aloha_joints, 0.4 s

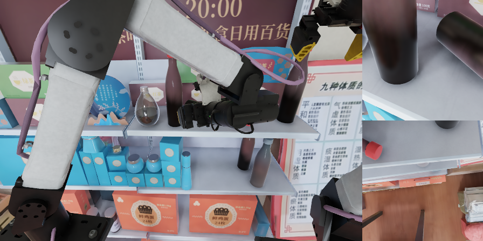R joints -14 77 96 -82 -6 -12, 278 -299 258, 46 -1 -89, -1 -100 0, 94. L joints -63 120 89 -62 -69 -96, 311 -25 95, 82 44 -36, 49 -87 4, 94. Camera -152 -37 311, 87 13 -47, 13 -99 -3
[-1.102, 2.099, 1.552, -1.088, -1.200, -1.681, 0.99, -0.241, 1.352, 1.684, -1.435, -0.108, -0.209, 1.00]

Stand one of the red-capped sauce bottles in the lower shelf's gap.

[-1.089, 2.058, 1.548, -1.099, -1.275, -1.644, 1.00, -0.241, 1.352, 1.684, -1.435, -0.108, -0.209, 1.00]
